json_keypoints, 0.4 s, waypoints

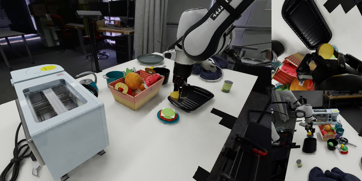R 472 -79 81, 2 -2 -100, -71 70 -3, 68. Camera 246 448 435, 59 -63 -51, -74 -68 -1
{"arm": {"points": [470.1, -76.0, 201.2, 503.4, -109.7, 82.4, 440.6, -47.4, 80.1]}}

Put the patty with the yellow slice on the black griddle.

{"arm": {"points": [447.9, -244.0, 192.6, 464.7, -260.9, 72.6, 430.1, -227.4, 72.7]}}
